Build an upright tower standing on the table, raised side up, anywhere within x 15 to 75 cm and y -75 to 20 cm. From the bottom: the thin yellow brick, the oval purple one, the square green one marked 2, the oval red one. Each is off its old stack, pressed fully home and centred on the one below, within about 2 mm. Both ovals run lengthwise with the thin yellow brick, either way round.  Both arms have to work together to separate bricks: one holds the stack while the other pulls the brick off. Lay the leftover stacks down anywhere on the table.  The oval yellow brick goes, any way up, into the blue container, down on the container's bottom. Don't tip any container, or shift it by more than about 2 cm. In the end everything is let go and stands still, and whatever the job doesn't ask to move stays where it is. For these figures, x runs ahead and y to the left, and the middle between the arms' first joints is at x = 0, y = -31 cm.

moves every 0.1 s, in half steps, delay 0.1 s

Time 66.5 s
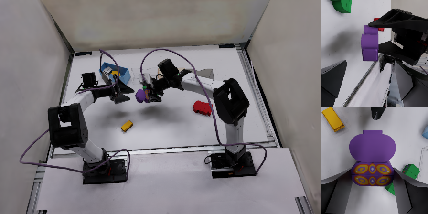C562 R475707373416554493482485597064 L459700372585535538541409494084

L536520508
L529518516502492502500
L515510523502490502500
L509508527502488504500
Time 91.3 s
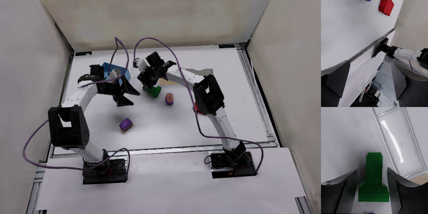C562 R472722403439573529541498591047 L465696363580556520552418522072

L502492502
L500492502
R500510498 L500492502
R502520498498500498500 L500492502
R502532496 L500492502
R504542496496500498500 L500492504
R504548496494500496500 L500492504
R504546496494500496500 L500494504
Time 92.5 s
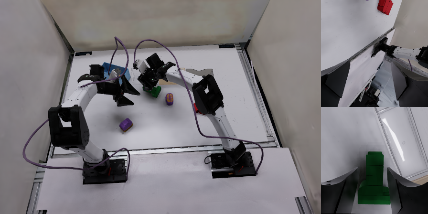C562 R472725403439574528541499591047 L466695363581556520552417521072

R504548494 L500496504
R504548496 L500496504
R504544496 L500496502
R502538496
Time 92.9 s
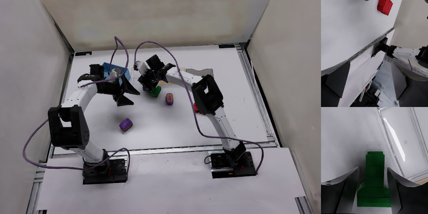C562 R473727402440575528541499591047 L466695363581556520552417521072

R500534496
R502532494
R502534494
R502532494
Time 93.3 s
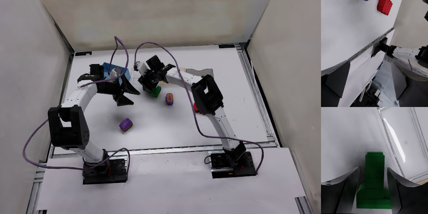C562 R473728402439574528541499591047 L466695363581555520552417521072

R502524496
R502520496
R502518498
R502520496
R502520496
R502520496
R502520496
R502520496
R502520496
R502518496
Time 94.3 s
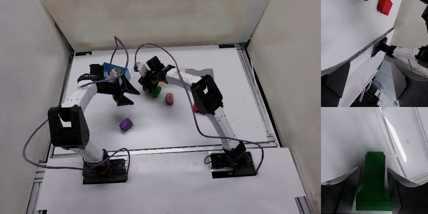C562 R473730402440575528541499591047 L466695363581555520552417521072

R502514496
R500506498
hold
hold
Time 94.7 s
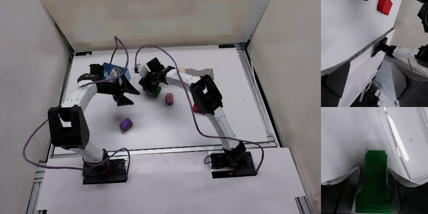C562 R473732402440575527541500591047 L466695363581555520552417521072

hold
R498498500500500502469 L503510510
R498498498500500502469 L507522520
R500498498500500500478 L520538529
R500500498500500500486 L536552538
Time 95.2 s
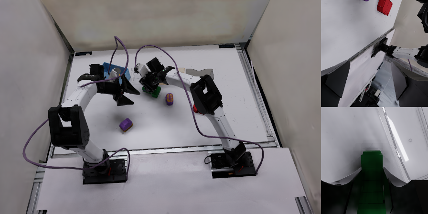C562 R473732402440575528541500591032 L466695364581555520552417521072

R506492494500500500486 L544550530
R512486493500500500486 L547546519
R525470487500498502490 L532538508
R535454478 L516538503496496504500
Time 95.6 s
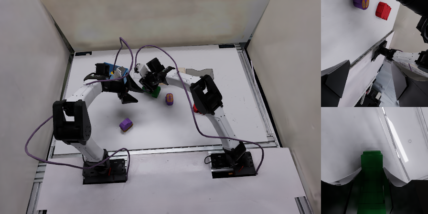C562 R473732402439574528541499591032 L470698368582553521550416518072

R544430468496490508490 L508536500494494504500
R546406468497482518490 L506538496494496506500
R540388462498474528490 L504538494492496506500
R530372460502468536490 L504536494494498506500
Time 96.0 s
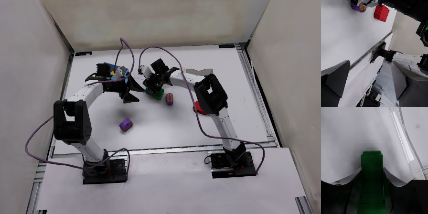C562 R479730397437575522539505592032 L471698369582552522549415518072

R515376449506464542490 L504536494494498506500
R503384438507460546490 L504536494494498506500
R500402428507460546490 L504536492494498506500
R498412424507460548490 L504538492494498506500
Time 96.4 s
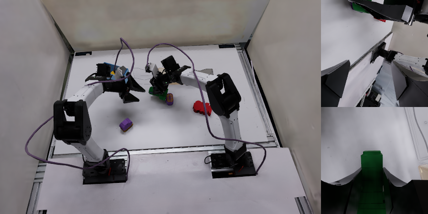C562 R484720389425565511526514595032 L471698369582552522549415518072

R498420428509460549490 L504538492492498506500
R496426434511462547490 L504536492492498506500
R495428452514470541490 L504536492492498506500
R494434460514472539490 L504536492492498506500
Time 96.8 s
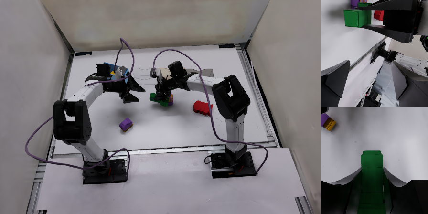C562 R485717377414552498510520597032 L471698369582552522549415518072

R496438468514476535490 L504536492492498506500
R498442472512478531490 L504536492492498506500
R499446476511482527490 L504536492492498506500
R501446478511484525490 L504534494494498506500
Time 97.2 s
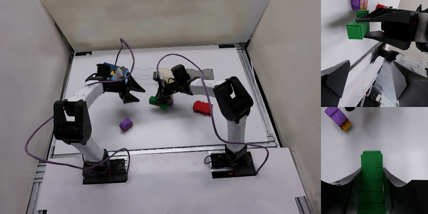C562 R485716371410542490499521598032 L471699369582553522549415519072

R501446484511486523490 L504524496496498506500
R503448486511488521490 L502512500
R503450486509488521490 L500504504
R505454482509488521490
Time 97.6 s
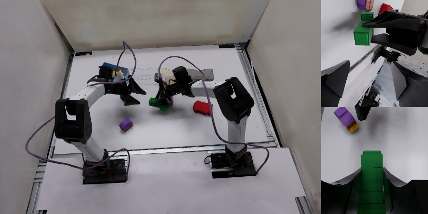C562 R485716369408536486493520598032 L472703368581555521551417521072

R503456484507488518490
R503454490507492514490
R500452496507494512490
R502454498507496510490
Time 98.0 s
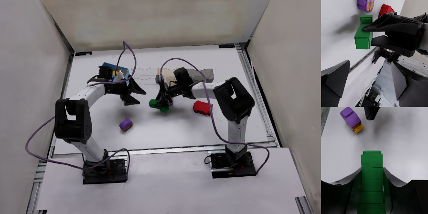C562 R486715367407532484489518598032 L472703368581555521551417521072

R502456498506496508490
R502458498506496508490
R504458498506496508490
R504458498506496508490
R504458498506496508490
R504458498506496508490
R504460498506496508490
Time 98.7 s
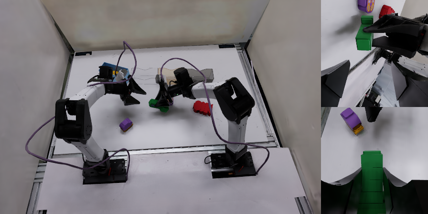C562 R485715367407532484489518598032 L472703369581555521552417521072

R502464498504496506490
R502476498
R500490496
R500494498
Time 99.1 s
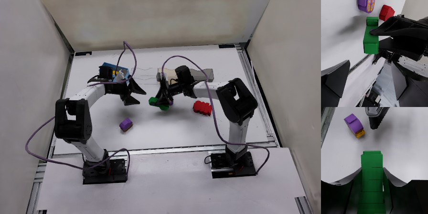C562 R486710367406529483487515598032 L472703369581555521552417521072

R500494498
R500494498
R500494498
R500494498
R500494500
R500494500
R498494502
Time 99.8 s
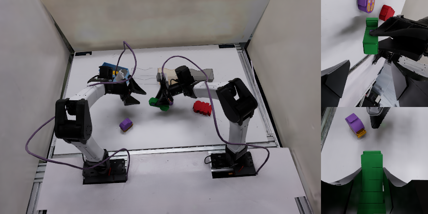C562 R486711366406529482487517598032 L472703369581555521552417521072

R498492504
R498492504
R498492504
R498492504
R498496502 L506506496498498500500
R500500500500500500490 L512512495
L524522495498496498500
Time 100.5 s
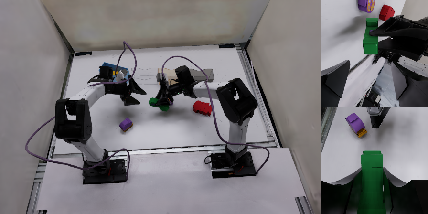C562 R486711366406529482487517598032 L472704368581555521551417522072

L534526500500494498500
L526516505502494498500
L525512513504494500500
L523506519506496500500
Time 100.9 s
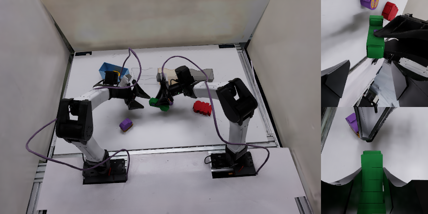C562 R486711366406529482487517598032 L477708365581556519551418525072

L519508517504496500500
L519512511
L515512511
L511510511
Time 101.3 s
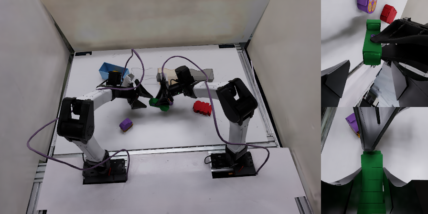C562 R486711366406529482487517598032 L480709367581555520551417524072

L513510511
L514510509
L514510509
L512510509
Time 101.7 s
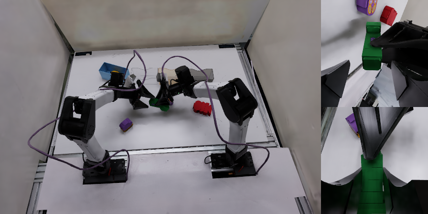C562 R486711366406529482487517598032 L482711367581555521550417525072

L509508511
L505506510
L502504508
L500502506
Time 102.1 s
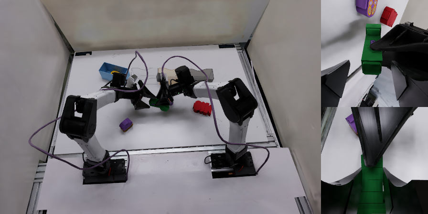C562 R486711366406529482487517598032 L484712367581555521550417525072

L500502506
L500502506
L500500506
L500502506
L500502506
L500502506
L500502506
L500502504
L500500504
hold
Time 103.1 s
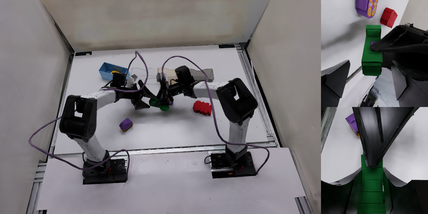C562 R486711366406529482487517598032 L484712368580555522550417525072

hold
hold
L500500502502500500460
L500500502502500500460
L500500502502500500460
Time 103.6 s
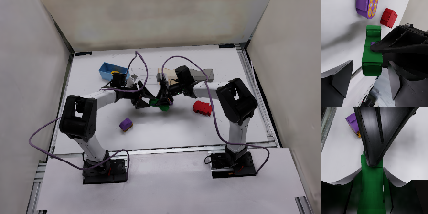C562 R486711366406529482487517598032 L484712368580555522550417524048

L500502500500500502481
L496504500500500502485
L496504500500498502485
L496502500500500502485
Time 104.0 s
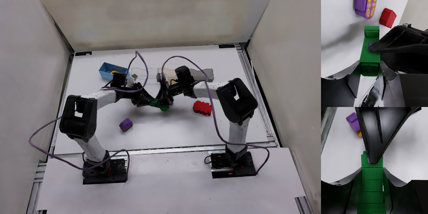C562 R486711366406530482487518598032 L484712368581555522550417524031

L496502500
L496502500
R504502500 L492500500
R508504500 L488498499
R518510503 L480492497
R528516502 L472486494
R540524502 L460480494
R552532505500502498490 L450472495498498504490
R566536510505508484490 L442474501495490512490
R570534504508508472490 L446476503495484520490
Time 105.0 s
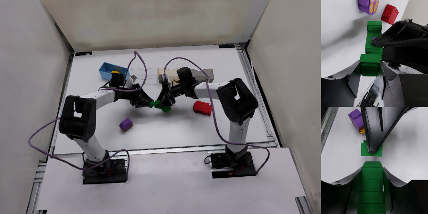C562 R490713366406529482486516598032 L481712366580556520551418526031

R563528477512504461490 L462476498494484528490
R564530463515504449490 L464480494494480534490
R568534460515506441490 L459482488492476538490
R571540456516508437490 L455484479490474541490
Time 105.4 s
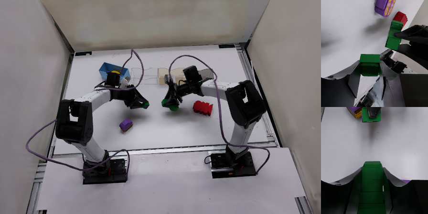C562 R499713366410542488491511599032 L474713365570567523558427535031

R562552457514508435490 L448484471490470543490
R558560461514508435490 L446486463488470543490
R550580471507508442490 L440486455490470543490
R543590478505506452490 L437488446487468545490
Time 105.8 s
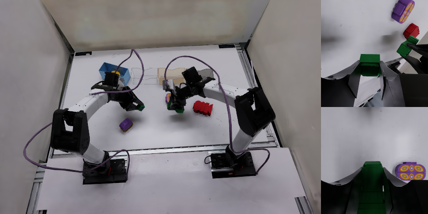C562 R504714361422562495495503600032 L468712361552580528567441545031

R537594486500506466490 L433492440487468545490
R529594490499504474490 L431496436487468545490
R520586493499502482490 L429500436487466547490
R512578497499500486490 L429500438489466547490
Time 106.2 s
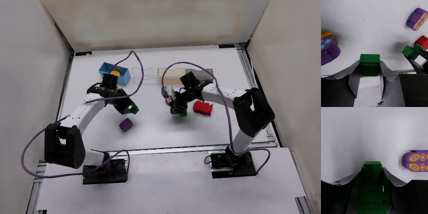C562 R508722359430571497498502600032 L460710355531589532571455555031

R508562498501500488490 L433500446491466550490
R506552500501500490490 L435498450493466550490
R508544496501500490490 L444510461489472545490
R508542494501500490490 L452518471486476539490
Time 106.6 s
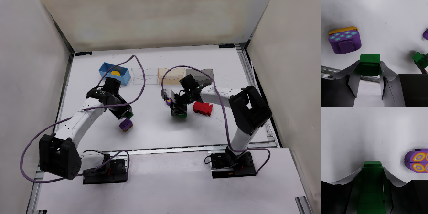C562 R508726360430572498498501600032 L453710348508594532571472564031

R510542493499500488490 L461524482484482529490
R510540493499500488490 L471524488485488521490
R510538493497500488490 L480518491487492513490
R509538490497500488490 L486508493491494510490
